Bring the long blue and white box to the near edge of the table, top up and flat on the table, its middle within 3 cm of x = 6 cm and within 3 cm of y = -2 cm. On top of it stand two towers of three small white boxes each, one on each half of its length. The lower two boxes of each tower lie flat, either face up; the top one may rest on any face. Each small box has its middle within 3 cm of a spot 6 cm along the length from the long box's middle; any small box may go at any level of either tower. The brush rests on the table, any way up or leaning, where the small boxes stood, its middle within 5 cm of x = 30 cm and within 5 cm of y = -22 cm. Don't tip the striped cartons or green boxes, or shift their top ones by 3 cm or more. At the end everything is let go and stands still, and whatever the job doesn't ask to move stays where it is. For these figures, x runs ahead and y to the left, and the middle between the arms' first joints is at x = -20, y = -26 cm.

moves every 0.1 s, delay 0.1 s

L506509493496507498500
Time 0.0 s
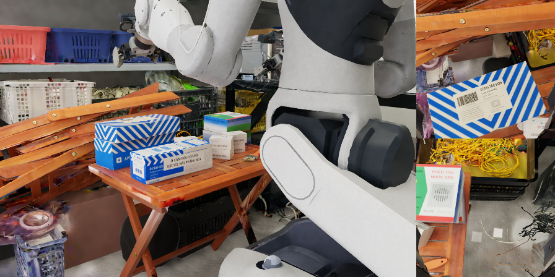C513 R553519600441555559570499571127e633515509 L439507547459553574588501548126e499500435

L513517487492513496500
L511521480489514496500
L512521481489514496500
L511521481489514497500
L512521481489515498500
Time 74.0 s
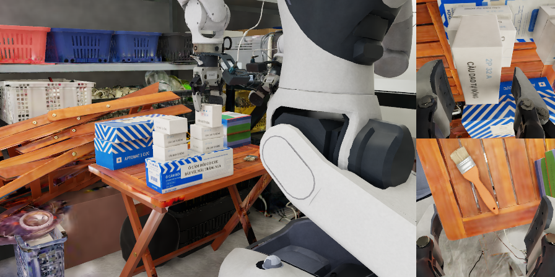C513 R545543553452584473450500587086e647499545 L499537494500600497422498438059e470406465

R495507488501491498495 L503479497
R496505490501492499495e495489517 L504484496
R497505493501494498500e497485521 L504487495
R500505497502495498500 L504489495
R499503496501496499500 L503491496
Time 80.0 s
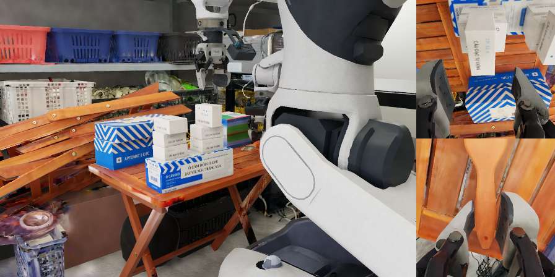C513 R544573555483593467412501548021e624479570 L502523490500600497422499438059e472395456

hold
hold
hold
R493499498500508500490
R485498496500516500490
R481498492500519500490
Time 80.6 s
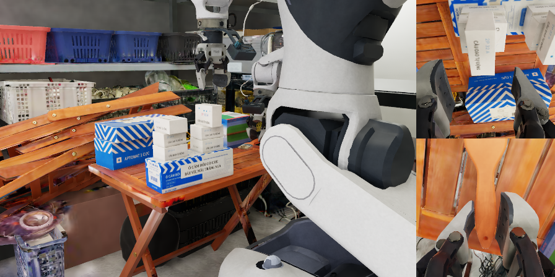C513 R542573556480593469417501555021e623479570 L502523490500600497422499438059e472395456

R480498490500519500490
R481499490499518501490
R481499491499518501490
R481500492500519500490
R479500492500518501490
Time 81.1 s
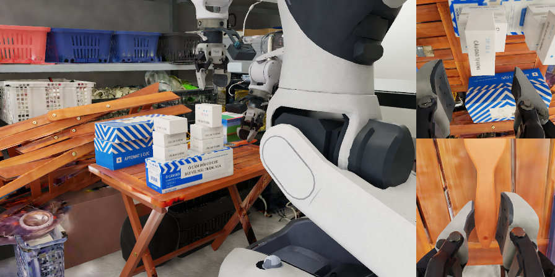C513 R533572552471593478441501581021e621483568 L502523490500600497422499438059e472395456

R479501492499518501490
R480502494499519500490
R480502497500519500490
R480502498500519500490
R480503499499519501490
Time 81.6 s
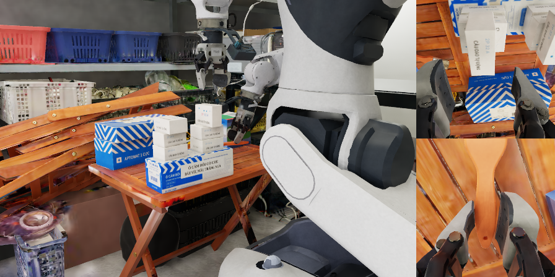C513 R523573550465593490473500596021e616488563 L502523490500600497422499438059e472395456

R480503499499519501490
R481504502500519500490
R480504502500519500490
R481504503500519500490
R482504504499519500490
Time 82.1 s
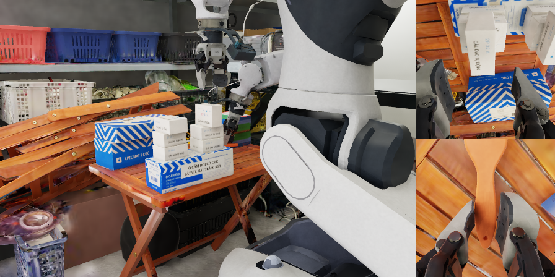C513 R514574551464593503508500600021e608493558 L502523490500600497422499438059e472395456

R482504505499519500490
R482504507500520500490
R481504507500520501490e480509480
R482505507500519501490e479508479
R482507509499514500490
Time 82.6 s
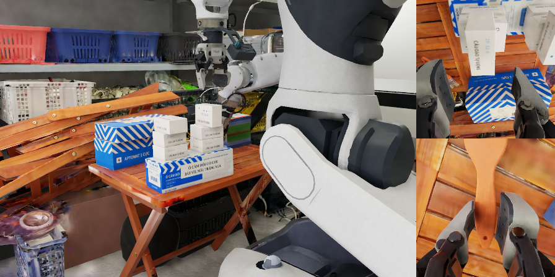C513 R504576553467593515542500591021e598496550 L502523490500600497422499438059e472395456

R480508511500509500490
R487511509500505500490
R495514504
R501510502500501500529
R501504500500500500529
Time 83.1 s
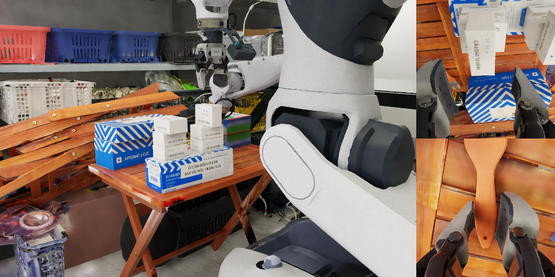C513 R498581557469593518552501586024e590496544 L502523490500600497422499438059e472395456

R499499499500500500523
R499497500500500500506
R502480499
R505465497
R504454497
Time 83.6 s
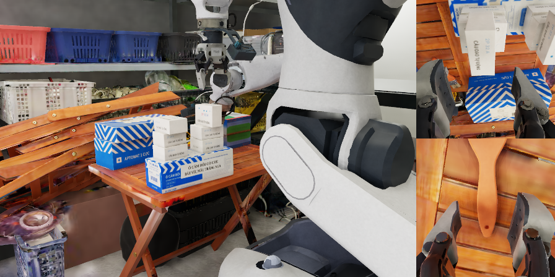C513 R500577556470594518552501585049e591496546 L502523490500600497422499438059e472395456

R505452495
R502470498e509499508
R499489500e504503499
hold
hold
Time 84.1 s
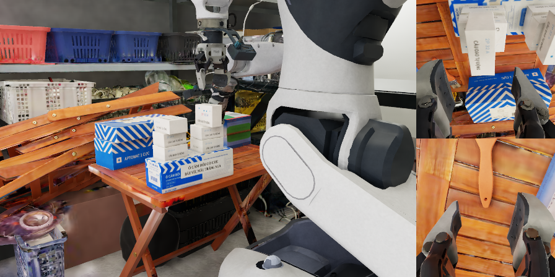C513 R502563555469593518552501586049e596495551 L502523490500600497422499438059e472395456

hold
hold
hold
hold
hold
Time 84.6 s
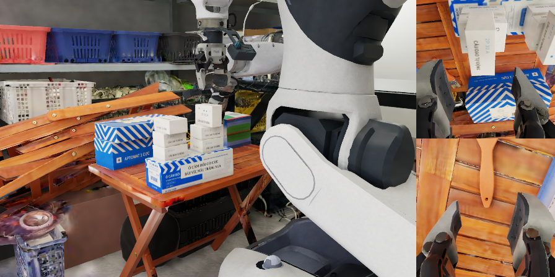C513 R502563555469593518552501586049e596495551 L502523490500600497422499438059e472395456

hold
hold
hold
hold
hold
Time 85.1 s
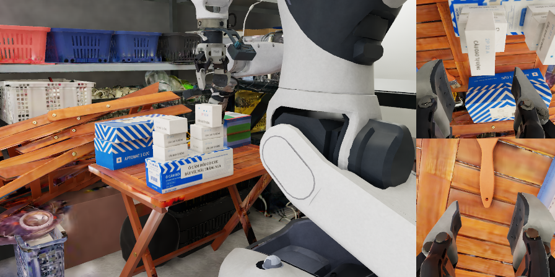C513 R502563554469593518552501586049e596495551 L502523490500600497422499438059e472395456

hold
hold
hold
hold
hold
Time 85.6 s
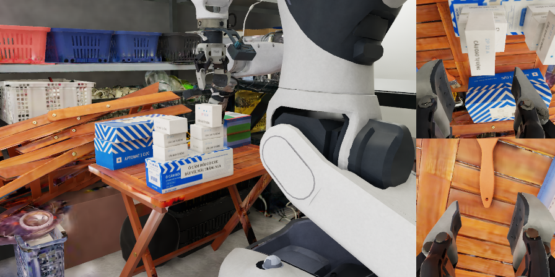C513 R502563554469593518552501586049e596495551 L502523490500600497422499438059e472395456

done
